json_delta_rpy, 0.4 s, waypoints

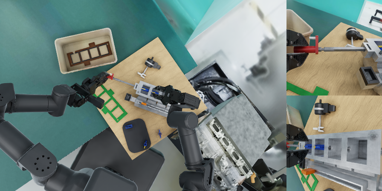R 452 20 157, -9 55 -83, -98 -21 -4, 19. L 405 288 96, 71 -22 -66, -70 -12 -71, 16. Camera 356 33 1532, 4 3 -100, 50 -87 0

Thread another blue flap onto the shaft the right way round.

{"right": {"position": {"x": -22.8, "y": -15.6, "z": 1.4}, "rotation": {"roll": -6.2, "pitch": -13.0, "yaw": 11.8}, "grip": 0.19}, "left": {"grip": 0.00}}
